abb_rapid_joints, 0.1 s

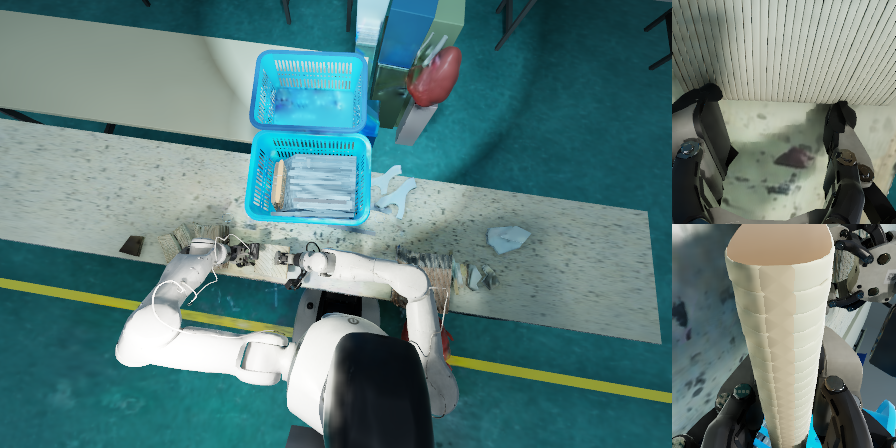R joints 8 -102 -24 -80 -88 -9 -2, 276 334 73, -7 86 -50, -5 50 86, 22. L joints 103 32 -58 -97 62 -37 33, 269 466 15, 6 -42 -91, -99 -14 0, 66. Camera 299 81 1013, 17 3 -98, 15 -99 0
T_ROB_R: MoveAbsJ [7.6,-101.5,-23.7,-80.0,-88.2,-9.3,-2.4], vmax, fine, tool0;
T_ROB_R: g_MoveTo 21.8;
T_ROB_L: MoveAbsJ [103.1,31.5,-58.2,-97.3,61.7,-37.2,33.4], vmax, fine, tool0;
T_ROB_L: g_MoveTo 65.8;

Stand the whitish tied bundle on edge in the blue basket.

T_ROB_R: MoveAbsJ [7.6,-101.5,-23.7,-80.0,-88.2,-9.2,-2.2], vmax, fine, tool0;
T_ROB_R: g_MoveTo 0.0;
T_ROB_L: MoveAbsJ [103.1,31.6,-58.2,-97.3,61.7,-37.1,33.4], vmax, fine, tool0;
T_ROB_L: g_MoveTo 66.4;
